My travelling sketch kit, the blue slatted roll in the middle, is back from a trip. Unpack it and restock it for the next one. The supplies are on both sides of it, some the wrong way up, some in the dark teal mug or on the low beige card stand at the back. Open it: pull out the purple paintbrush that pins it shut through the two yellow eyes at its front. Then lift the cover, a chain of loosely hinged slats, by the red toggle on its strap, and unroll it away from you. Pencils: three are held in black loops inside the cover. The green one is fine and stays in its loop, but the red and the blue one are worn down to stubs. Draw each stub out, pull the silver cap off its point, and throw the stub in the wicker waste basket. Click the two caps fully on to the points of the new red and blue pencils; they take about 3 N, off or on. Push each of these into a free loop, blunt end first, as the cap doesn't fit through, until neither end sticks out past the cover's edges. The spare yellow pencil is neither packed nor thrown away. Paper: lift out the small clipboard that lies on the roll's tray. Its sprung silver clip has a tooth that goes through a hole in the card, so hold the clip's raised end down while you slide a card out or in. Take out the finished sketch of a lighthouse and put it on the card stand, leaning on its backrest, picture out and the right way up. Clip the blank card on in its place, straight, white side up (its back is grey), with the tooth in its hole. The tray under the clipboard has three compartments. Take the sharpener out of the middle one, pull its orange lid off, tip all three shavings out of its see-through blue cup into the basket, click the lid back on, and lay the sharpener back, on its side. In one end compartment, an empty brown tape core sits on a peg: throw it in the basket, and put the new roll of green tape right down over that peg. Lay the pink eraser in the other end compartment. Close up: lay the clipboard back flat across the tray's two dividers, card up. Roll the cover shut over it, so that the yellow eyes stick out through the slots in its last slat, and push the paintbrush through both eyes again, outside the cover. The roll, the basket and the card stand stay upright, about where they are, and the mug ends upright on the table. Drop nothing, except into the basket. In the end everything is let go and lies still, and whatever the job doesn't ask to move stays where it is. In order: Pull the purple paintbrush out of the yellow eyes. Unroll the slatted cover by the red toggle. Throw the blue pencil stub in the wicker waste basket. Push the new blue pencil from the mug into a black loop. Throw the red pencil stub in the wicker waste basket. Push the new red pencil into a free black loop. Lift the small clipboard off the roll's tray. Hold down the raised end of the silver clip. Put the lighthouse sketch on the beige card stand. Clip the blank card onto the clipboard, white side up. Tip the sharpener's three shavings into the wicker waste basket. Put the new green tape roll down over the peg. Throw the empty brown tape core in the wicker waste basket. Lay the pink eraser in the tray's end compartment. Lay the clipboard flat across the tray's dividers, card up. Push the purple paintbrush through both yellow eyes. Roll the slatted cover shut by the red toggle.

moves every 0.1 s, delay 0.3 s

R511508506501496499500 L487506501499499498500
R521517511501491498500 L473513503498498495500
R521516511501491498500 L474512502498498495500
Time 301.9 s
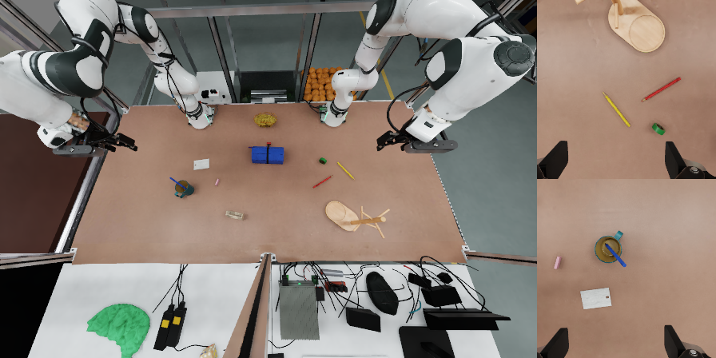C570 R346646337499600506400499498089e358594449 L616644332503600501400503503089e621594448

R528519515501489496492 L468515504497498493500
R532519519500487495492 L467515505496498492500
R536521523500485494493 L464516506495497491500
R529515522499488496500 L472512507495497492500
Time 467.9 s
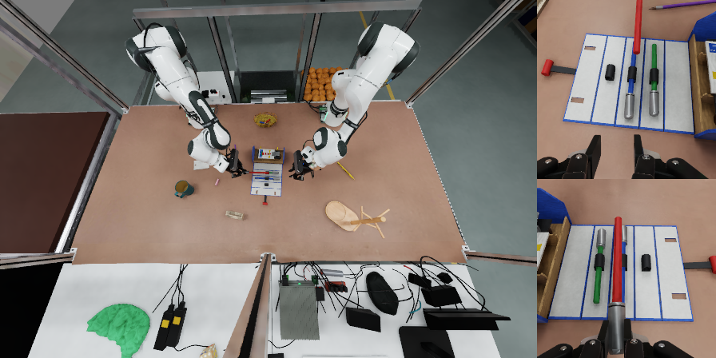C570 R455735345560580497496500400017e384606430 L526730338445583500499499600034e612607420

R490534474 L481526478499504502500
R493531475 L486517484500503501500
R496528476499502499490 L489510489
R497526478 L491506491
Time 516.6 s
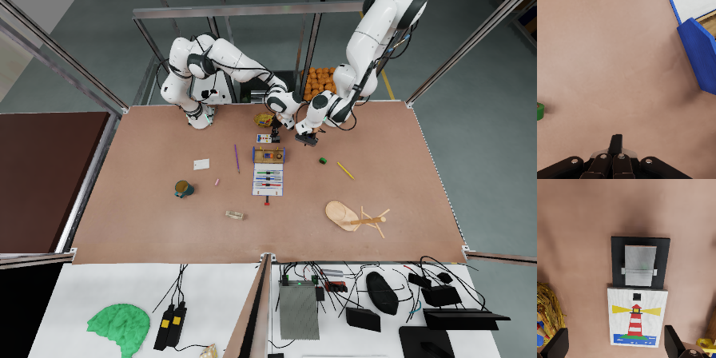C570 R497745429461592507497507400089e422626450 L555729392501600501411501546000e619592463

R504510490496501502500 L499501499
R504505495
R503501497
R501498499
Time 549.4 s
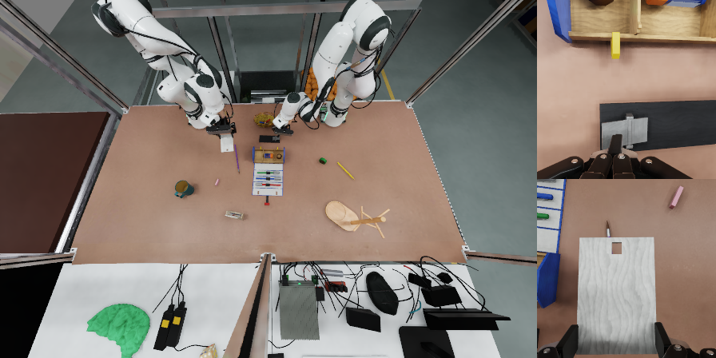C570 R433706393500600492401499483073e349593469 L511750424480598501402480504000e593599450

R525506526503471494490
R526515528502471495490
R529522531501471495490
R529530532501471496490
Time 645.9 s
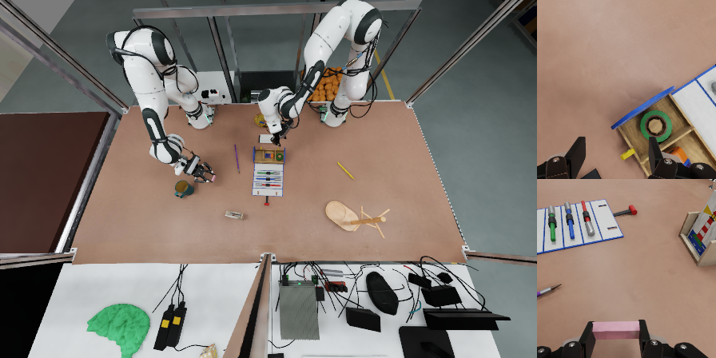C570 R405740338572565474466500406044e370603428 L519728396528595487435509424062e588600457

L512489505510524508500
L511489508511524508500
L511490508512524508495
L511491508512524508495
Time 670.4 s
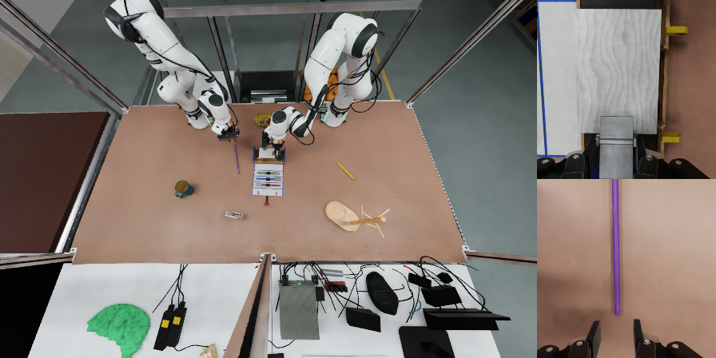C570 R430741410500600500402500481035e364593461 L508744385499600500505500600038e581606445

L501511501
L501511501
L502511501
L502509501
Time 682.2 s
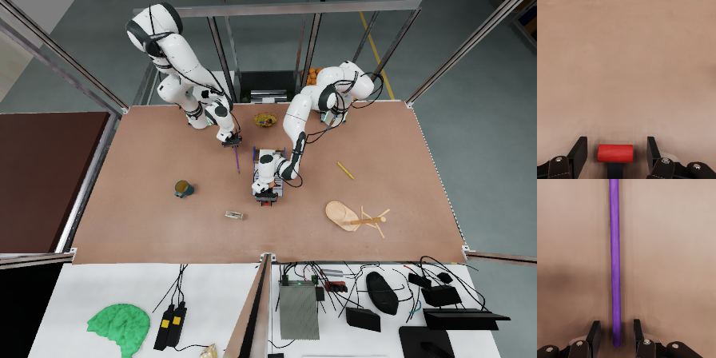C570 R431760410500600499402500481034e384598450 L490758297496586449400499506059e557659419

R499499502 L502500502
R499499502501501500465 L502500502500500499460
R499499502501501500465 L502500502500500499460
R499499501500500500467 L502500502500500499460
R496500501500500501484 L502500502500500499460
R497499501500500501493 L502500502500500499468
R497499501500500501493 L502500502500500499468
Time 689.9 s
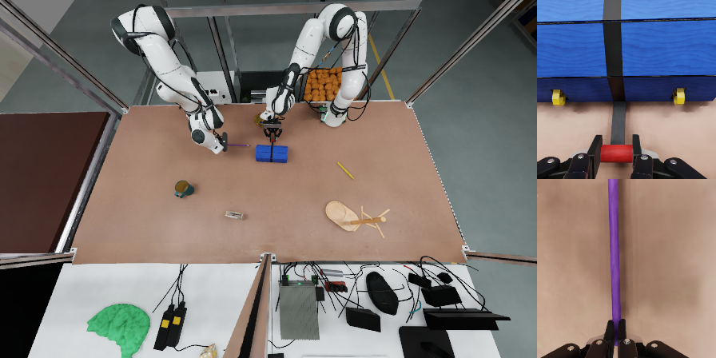C570 R405753410502590543495543410007e374596446 L502756416498587451400503508032e571610476

R529505490500500501493 L479500486498497504490
R528507491 L479499486498497504490
R521509493 L479499487498497504490
R519511494501501503493 L480499490498498503490
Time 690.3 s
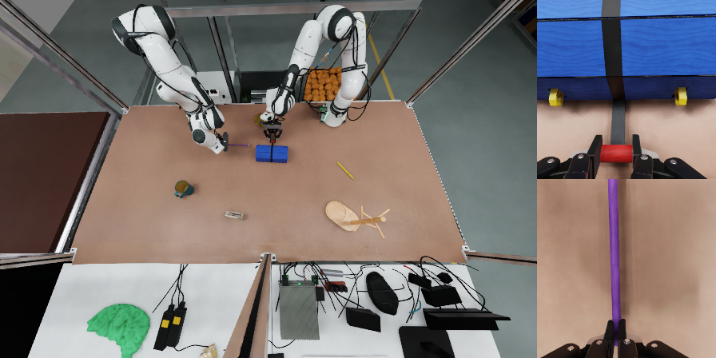C570 R408753410504590542495543410007e375596446 L502757415499587450400503508032e570611476

R517513494501501503493 L481498493498499503490
R517513494501501503493 L484497496
R518514493501500504493 L487496498
R518514493501500504493 L492496500
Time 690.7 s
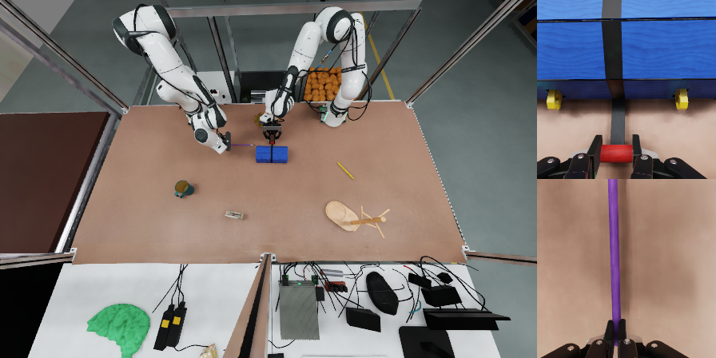C570 R414751408505591541496542409007e376597446 L500758413499587450400501504032e569613475

R519514493501500504493 L496496502
R516514495502500504493 L499497502
R513514496502501504493 L501498502
R510513497502501504493 L502498502
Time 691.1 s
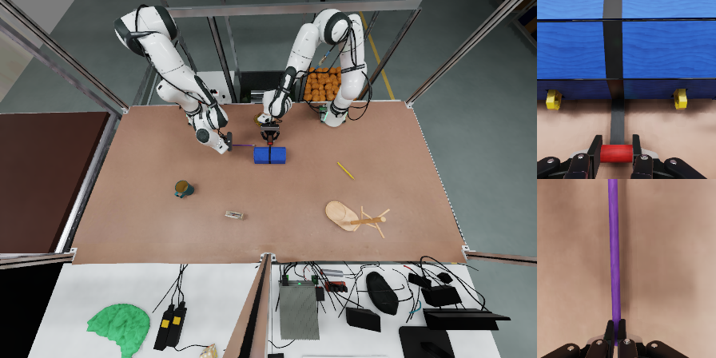C570 R416751407505591541497541409007e377597446 L496758412497586449400500504032e567614475

R509513497502501504493 L502498503
R509513497502501504493 L502498503
R509512497502501504493 L502498503
R507513497501500503493 L502498502
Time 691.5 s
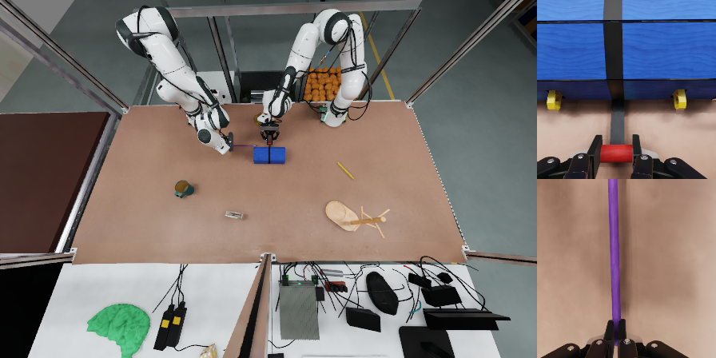C570 R417752407505591541497541409007e378598445 L496758412497586448400500505032e567614475

R504512499501500503493 L502498502
R499511501 L502498502
R497507501 L503498502
R497502501 L503499502
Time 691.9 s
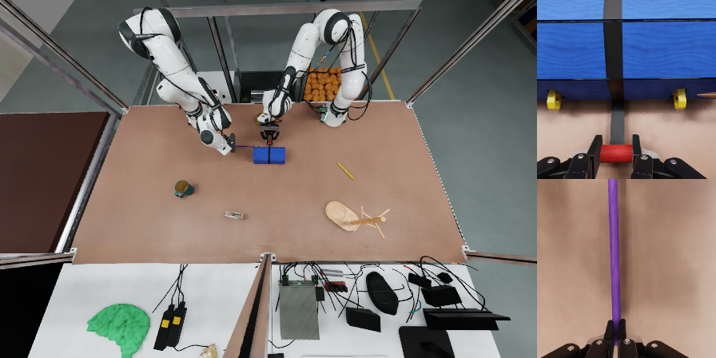C570 R420753406504591541496542409007e380598444 L496758412497586448400500505032e567614475

R498498500 L503499501
R499496500 L503499501
R499496500 L503499500
R499496500 L503500500
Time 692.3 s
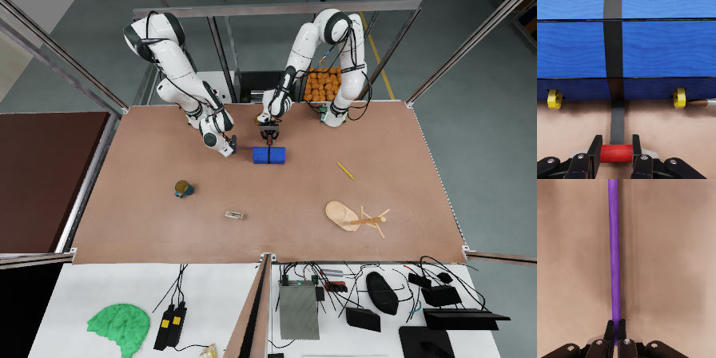C570 R420756406501590543495543410007e384600442 L496757412497586448400500506032e567614475

R499496500 L503500499
R499496500 L503501499
R499496500 L503501499
R499496500 L503501499
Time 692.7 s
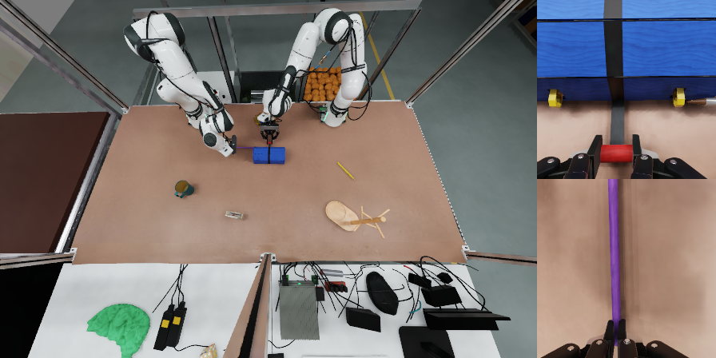C570 R420756406501590543495543410007e384600442 L496757413496586449400499506032e568613475

R499497501 L503501499
R498498502 L503501499
R497499503 L503501499
R497500503 L503501499
R497500502 L503501499
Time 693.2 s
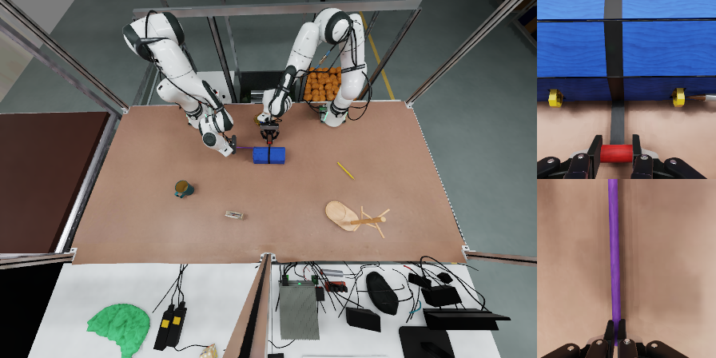C570 R420755406502591542495542409007e383600442 L496757413496586449400499506032e568613475

L503501499
L503501499
L503501499
L502501499
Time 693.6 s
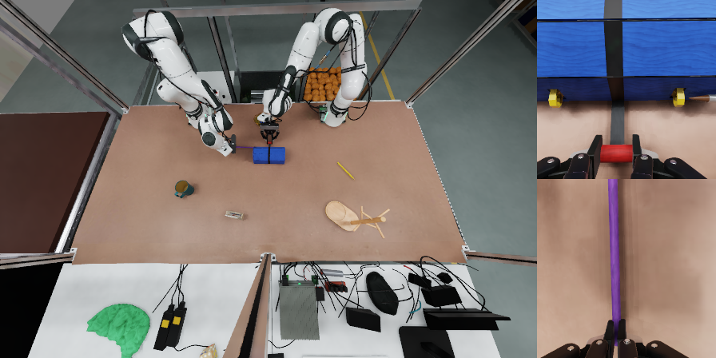C570 R420755407503591542495542410007e382600443 L496757413496586449400499506032e568613475

hold
hold
hold
hold
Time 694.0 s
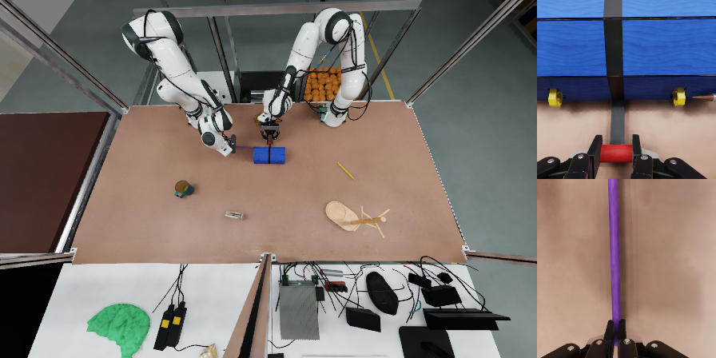C570 R420755406503591542495542409007e382599443 L497757412497586449400500506032e568613475

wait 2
R502502498
R504503496500498500493
R505503496
R505503496
R504503496
R503503495
R503503495
R503503495
R502504496
R501504497
R499505499
R499505500
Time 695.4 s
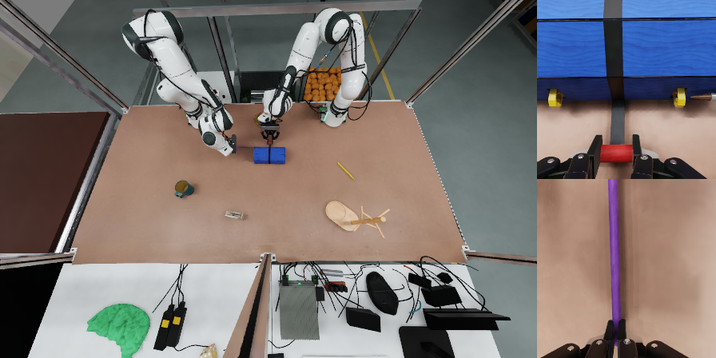C570 R421754406503591541496541409007e383600443 L497757412497586449400500506032e568613475

R499504500
hold
hold
R500498501
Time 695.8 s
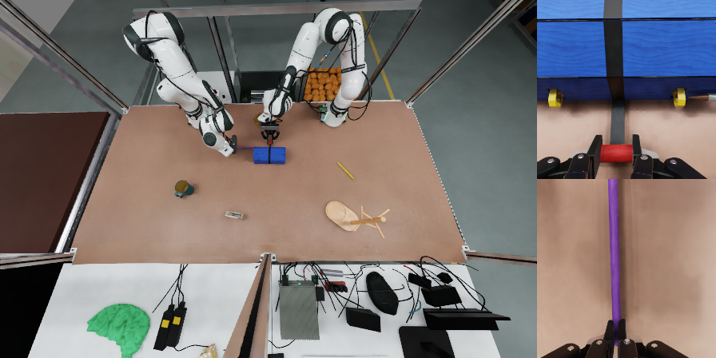C570 R421755405502591542496542409007e384600442 L497757412497586449400500506032e568613475

R500497501
R500497501
R500497501
R500498501
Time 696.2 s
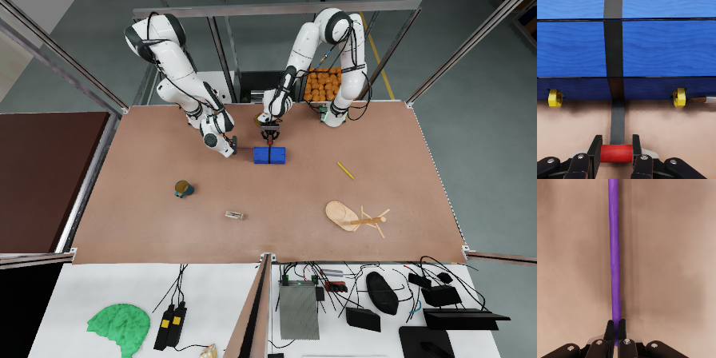C570 R421756405502591542496542409007e384601441 L497757412497586449400500506032e568613475

R500498501
R500498501
R500498501
R500498501
R501497501
R501497501
R501497501
R501497501
R501498501
R501498501
R500498501
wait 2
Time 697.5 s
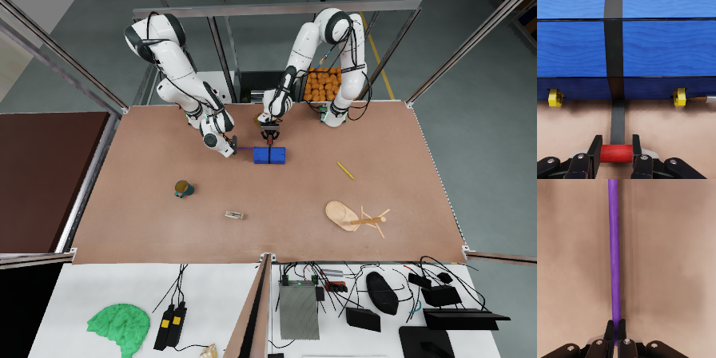C570 R421756405502591542496542409007e384601441 L497757412497586449400500505032e568613475

R499500502
R499501502
R498501502
R498501502
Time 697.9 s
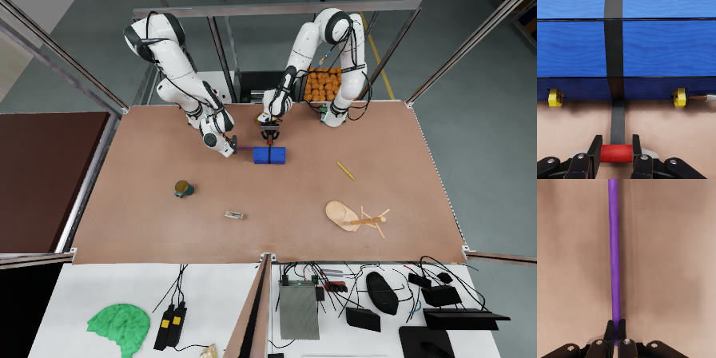C570 R421755405502591542496542409007e384600442 L497757412497586449400500505032e568613475

R499501502
hold
hold
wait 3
R502500499
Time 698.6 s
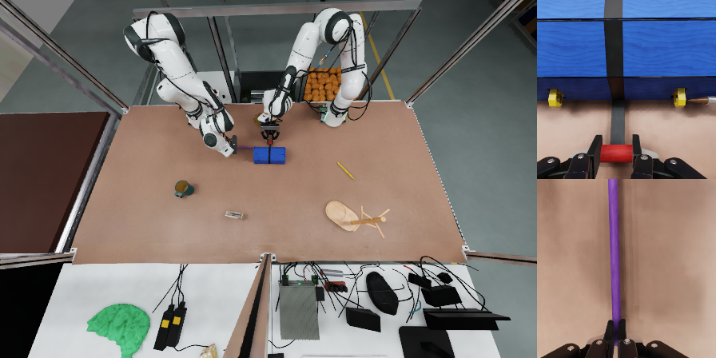C570 R421755406502590543497543410007e384600442 L497757412497586449400500505032e568613475

R504501499
R506501499
R507501498
R508501498
R509501497
R510501496
R511500495
R511500494
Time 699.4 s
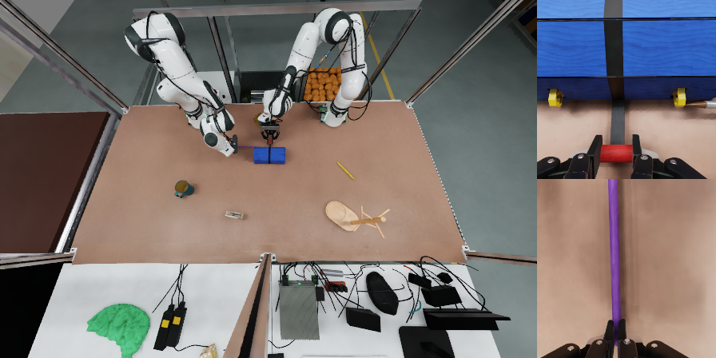C570 R422755406502590543497543410007e384600442 L497757412497586449400500505032e568613475

R510501494
R508501494
R508501494
R507501494
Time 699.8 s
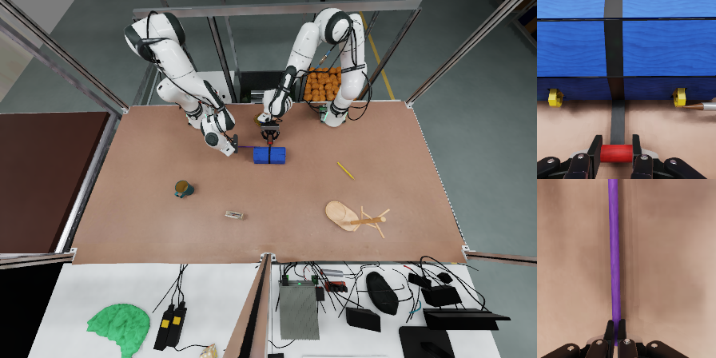C570 R423755407502590543498543410007e384600442 L497757412497586449400500505032e568613475

R507501494
R507501495
R506502495
R505502495
R504502496
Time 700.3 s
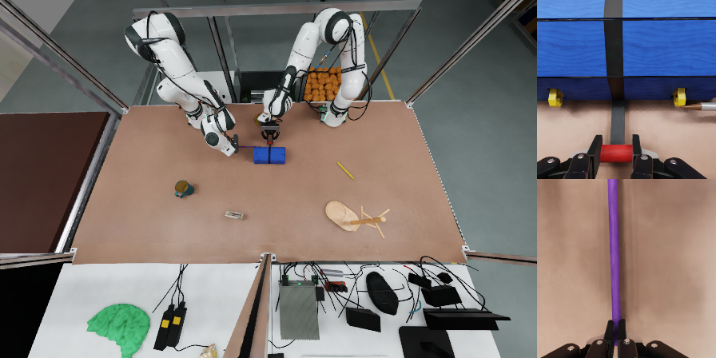C570 R423755406502591542498542409007e384600442 L497757412497586449400500505032e568613475

R503503497
R501504498
R499504499
R498504499
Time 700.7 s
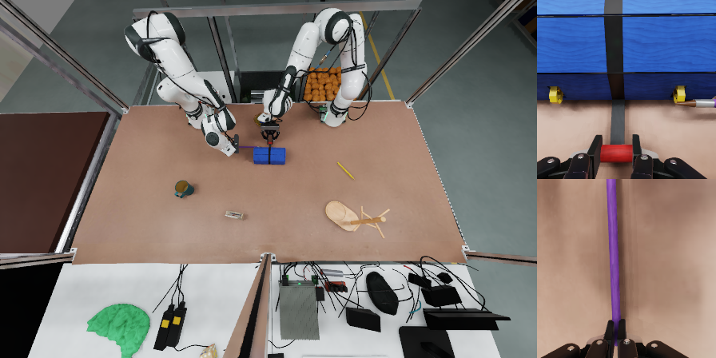C570 R425754406502591542497542409007e384600442 L497757412497586449400500505032e568613475

R498504499
R498503499
R498502499
R498501500
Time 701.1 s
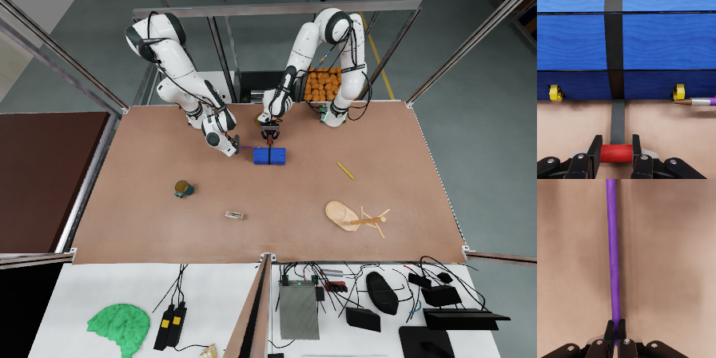C570 R425755405503591542496542409007e385601442 L497757412497586449400500505032e568613475

R498500500
hold
hold
hold
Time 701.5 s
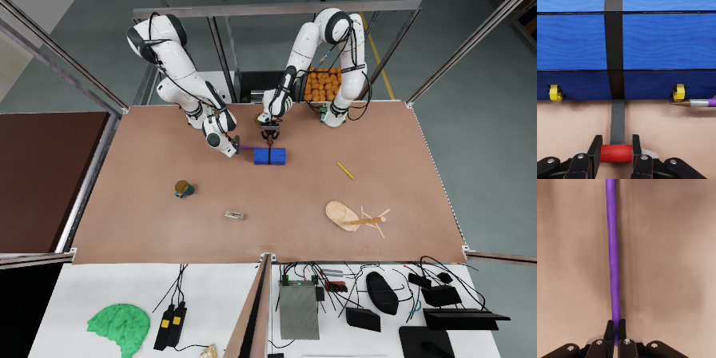C570 R425756405502591542496542409007e386601441 L497757412497586449400500505032e568613475

R500498501
R501498502
R501498502
R501498502
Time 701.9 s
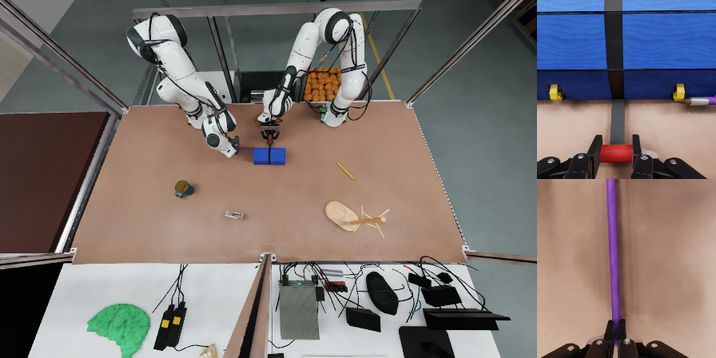C570 R424756405502591542495542409007e386601441 L497757412497586449400500505032e568613475

R496499502 L499500498
R492499501 L499500498
R489499501 L499500497
R487500501 L499500497
R484500502 L499500496
R483500502 L499500496
R484500503 L499500495
R486500504 L500500495
R487499504 L500500496
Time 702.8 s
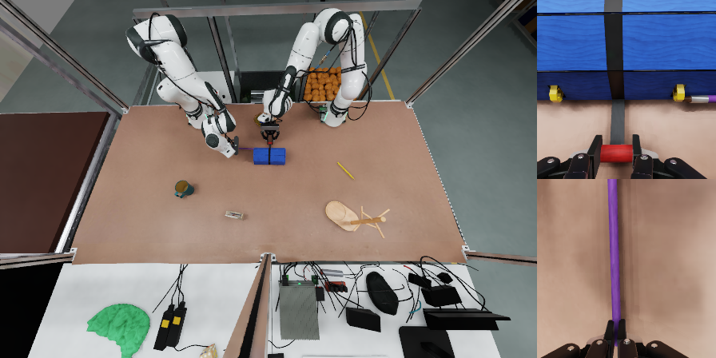C570 R423756404502591542494542409007e386601441 L497757412497586448400500505032e568614475

R488499504 L500500497
R489499504 L500500497
R492498503 L500500497
R496497502 L500500497
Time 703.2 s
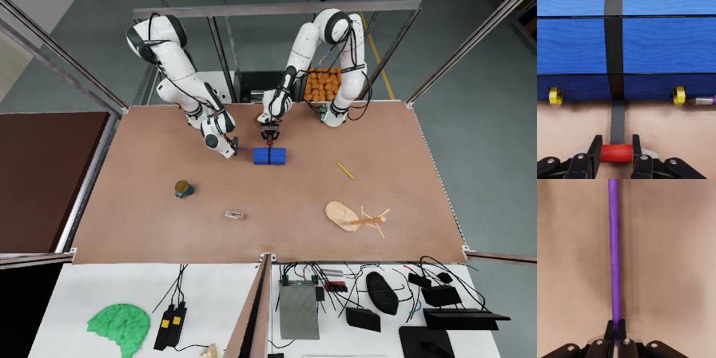C570 R422756404502591542494542410007e385601441 L496757411497586448400500505032e567614475

R500496501 L500500497
R502496501
R502497501
hold
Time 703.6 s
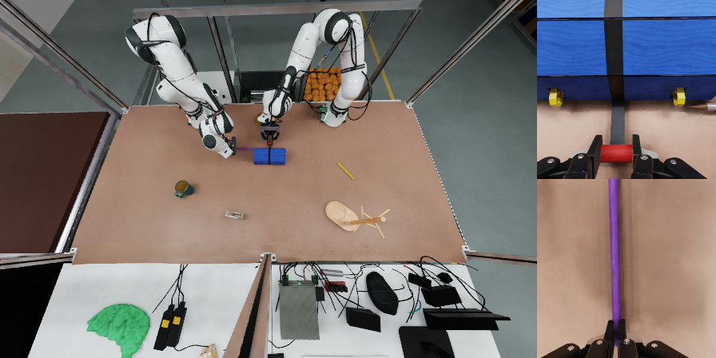C570 R419756405502590543496543410007e384601441 L496757411497586448400500505032e567614475

L500501502
L500501503
R500502499 L500501503
L500501503
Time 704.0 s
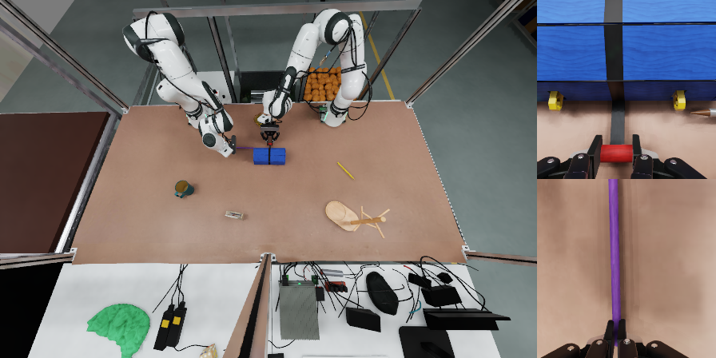C570 R420755405502591542497542409007e383600442 L496757410497586448400500505032e567614475

L500501503
L500501502
hold
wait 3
R502499496500501499493
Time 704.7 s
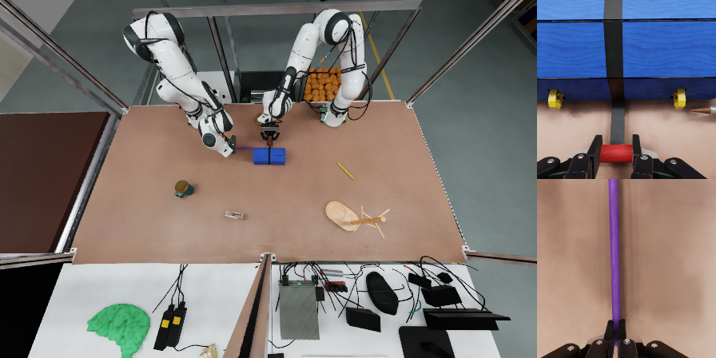C570 R420755405502591542497542409007e383600442 L496757410497586449400500505032e567614474

R503496492
R503496492
R503496493
R504497496
R503497497
R503498498
R502498499
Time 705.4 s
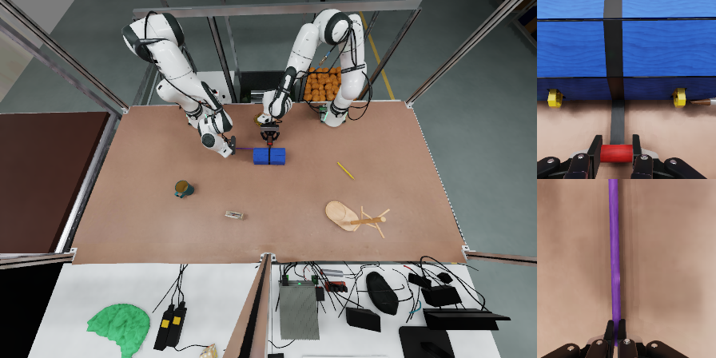C570 R420755403503591541496541409007e383600441 L496757411497586449400500505032e567614474

hold
hold
hold
hold
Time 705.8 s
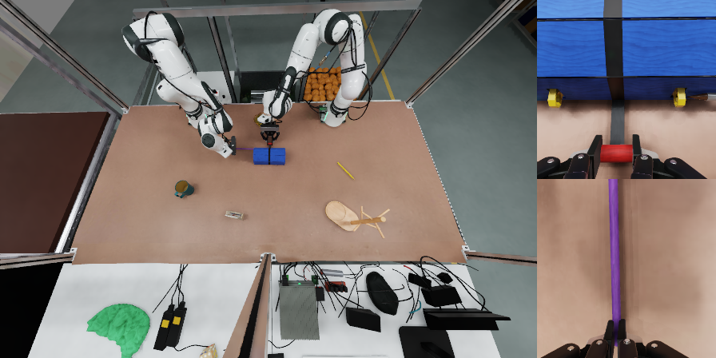C570 R420754403504591541496541409007e383600441 L496757411497586449400500505032e567614474

hold
hold
R502501500
R504501500501500499493
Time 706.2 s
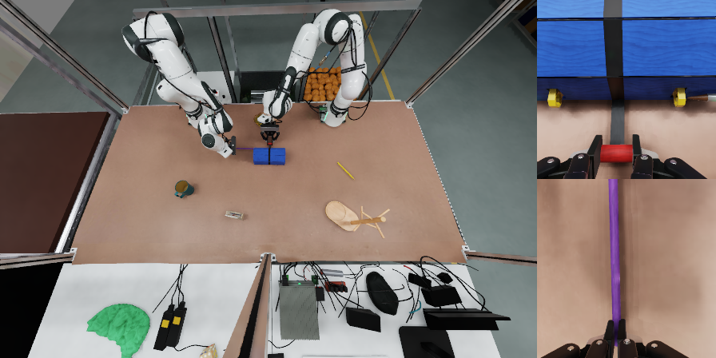C570 R421754403504591542496542409007e383600441 L496757411497586449400500505032e567614474

R506501500
R507502500
R508502500
R509503500
R510504501
R511504501
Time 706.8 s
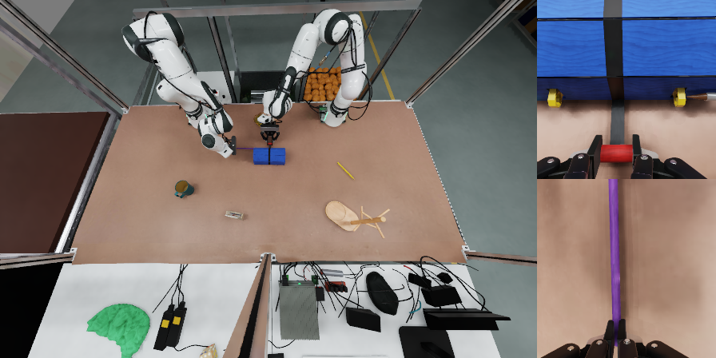C570 R421754403504591542496542410007e383600441 L496757411497586449400500505032e567614474

R509505502
R509505501
R508504501
R508504501
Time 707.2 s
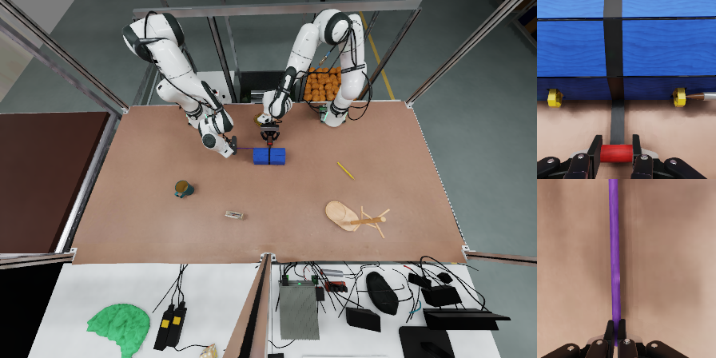C570 R422753403504591542497542409007e383600441 L496757411497586449400500505032e567614474

R507504501
R507504501
R507504501
R505504501
R502503500
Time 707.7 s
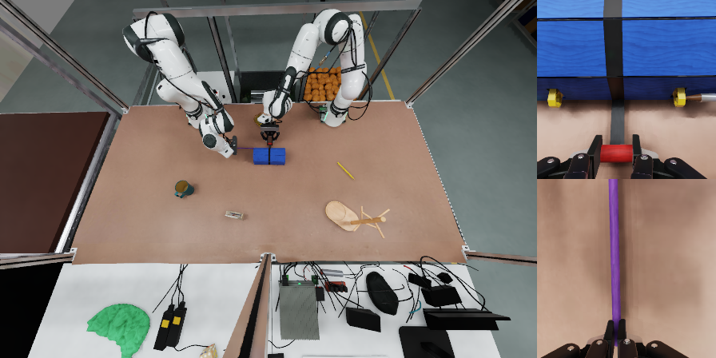C570 R423754403504590542497543410007e384601441 L496757411497586449400500505032e567614474

hold
hold
hold
hold
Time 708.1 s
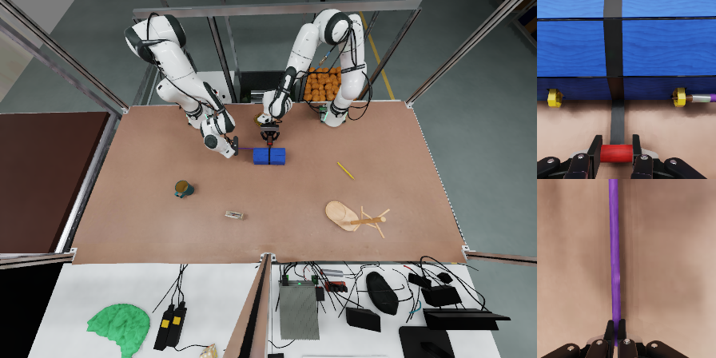C570 R424755403504590543497543410007e385601440 L496757411497586449400500506032e567614474

hold
R506501499
R512503498499501499493
R519503499
R523504500500501500493
R530504499
R536504498
